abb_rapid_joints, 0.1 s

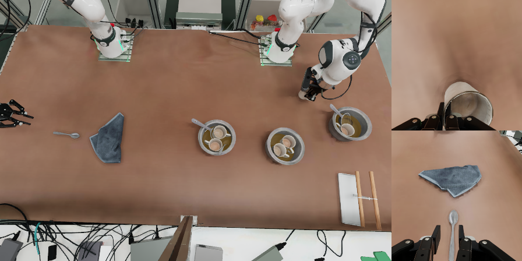R joints -52 35 18 -91 29 99 -131, 561 -758 189, 9 71 -70, 99 -11 2, 30. L joints 16 -4 3 -162 13 153 115, 321 635 63, -12 4 -99, -94 32 13, 7. Camera 881 24 1037, -32 -1 -95, -3 100 0
T_ROB_R: MoveAbsJ [-51.7,34.6,17.7,-90.9,29.2,98.7,-130.8], vmax, fine, tool0;
T_ROB_R: g_MoveTo 30.2;
T_ROB_L: MoveAbsJ [16.3,-3.6,3.0,-162.3,13.0,153.2,114.6], vmax, fine, tool0;
T_ROB_L: g_MoveTo 6.5;

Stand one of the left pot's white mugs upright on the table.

T_ROB_R: g_MoveTo 30.5;
T_ROB_L: MoveAbsJ [16.9,-0.7,3.3,-160.5,14.0,154.8,112.4], vmax, fine, tool0;
T_ROB_L: g_MoveTo 0.0;
